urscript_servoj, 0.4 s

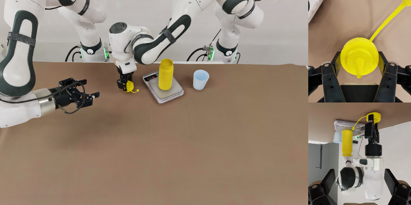R joints -12 31 4 -84 43 61 41, 503 -281 215, -63 70 -35, -74 -67 -2, 88. L joints -36 34 -34 -97 25 124 -146, 326 -172 24, 1 2 -100, 93 -36 0, 62. Camera 1063 -51 882, -59 1 -81, 1 100 1
servoj([-0.2050, 0.5431, 0.0653, -1.4642, 0.7538, 1.0634, 0.7159]) # right
rq_move(0) # right
servoj([-0.6233, 0.5919, -0.5985, -1.6997, 0.4409, 2.1636, -2.5425]) # left
rq_move(74) # left

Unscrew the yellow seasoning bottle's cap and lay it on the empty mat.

servoj([-0.2105, 0.5847, 0.0627, -1.3870, 0.7256, 1.0085, 0.7349]) # right
servoj([-0.6269, 0.6233, -0.5905, -1.6817, 0.4469, 2.1888, -2.5453]) # left
rq_move(0) # left
